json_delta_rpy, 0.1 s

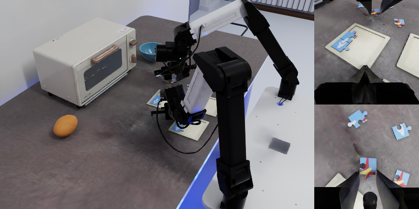R 411 -112 36, 28 -29 -92, -69 -72 2, 28. L 334 34 15, 50 -66 -56, -80 -61 0, 0. Camera -95 876 758, 40 -69 -61, -86 -51 0

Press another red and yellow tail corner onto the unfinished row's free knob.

{"right": {"position": {"x": 0.5, "y": 8.7, "z": 4.1}, "rotation": {"roll": 1.2, "pitch": 1.7, "yaw": 7.1}, "grip": 0.20}, "left": {"position": {"x": 0.9, "y": -0.9, "z": 2.1}, "rotation": {"roll": -0.2, "pitch": -0.4, "yaw": -0.2}}}
